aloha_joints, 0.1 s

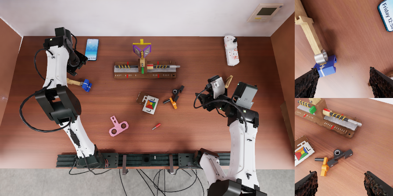R joints -19 65 50 -40 -39 -36, 296 -242 211, 63 44 -64, 52 -85 -8, 52. L joints 12 128 119 -72 -3 -44, 456 360 133, 13 8 -99, 84 -54 7, 61. Camera 38 5 903, 31 0 -95, 0 -100 0
[0.208, 2.236, 2.076, -1.263, -0.052, -0.774, 0.69, -0.340, 1.128, 0.868, -0.704, -0.676, -0.633, 0.59]

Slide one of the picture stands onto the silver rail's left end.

[0.291, 2.352, 2.209, -1.383, 0.032, -0.828, 0.70, -0.340, 1.128, 0.868, -0.704, -0.676, -0.633, 0.59]
